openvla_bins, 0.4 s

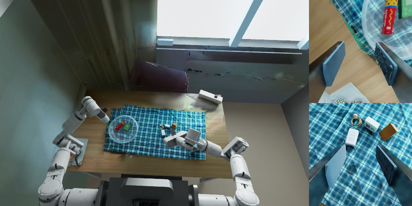R 112 228 1234, -22 -2 98, 92 -34 20, 43. L -364 118 1253, 5 42 91, 75 59 -31, 41. Camera 1288, 1 -49 -87

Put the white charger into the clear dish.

104 129 153 139 149 170 117 128 128 128 128 128 128 112
